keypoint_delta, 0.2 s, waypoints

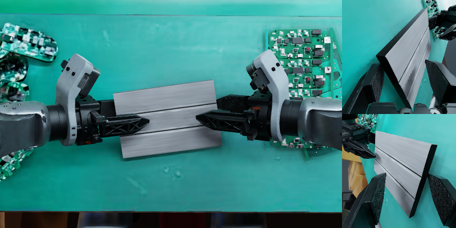R 65 659 44, -87 48 12, 48 77 43, 50. L -46 664 41, 85 51 12, 51 -75 -42, 50. Camera 694, 1 100 6, 100 -1 0

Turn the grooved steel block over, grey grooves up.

R517495508504512497508507501 L483492508495514499497503499
